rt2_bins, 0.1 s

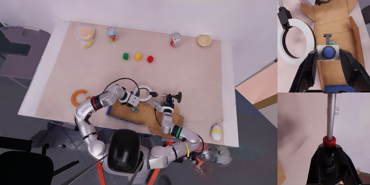R 365 -207 104, 96 -11 -26, 26 -1 97, 13. L 287 4 145, -3 -51 -86, -94 32 -16, 37. Camera 2 -39 1057, 36 2 -93, 10 -99 2

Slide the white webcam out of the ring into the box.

0 128 128 128 128 128 128 255 124 130 121 127 132 119 255
